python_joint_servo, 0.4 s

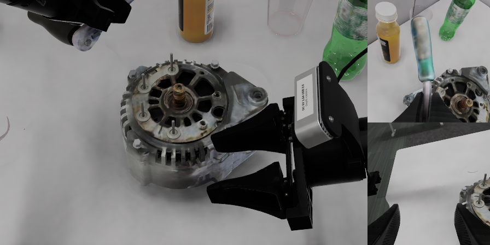R joints 14 98 -50 83 64 -117, 275 -32 197, 0 95 -33, 98 -7 -19, 54. L joints -13 105 -94 -40 53 47, 447 85 233, 33 -62 -71, -73 -65 23, 8. Camera 3 -2 703, 54 2 -84, 2 -100 -1
right.servo_j([0.246, 1.717, -0.880, 1.451, 1.126, -2.038])
right.gripper.move(0.054)
left.servo_j([-0.218, 1.836, -1.640, -0.699, 0.927, 0.823])
left.gripper.move(0.008)

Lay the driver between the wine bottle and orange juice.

right.servo_j([0.245, 1.722, -0.879, 1.447, 1.129, -2.029])
right.gripper.move(0.055)
left.servo_j([-0.143, 2.163, -1.885, -0.551, 0.929, 1.249])
left.gripper.move(0.000)
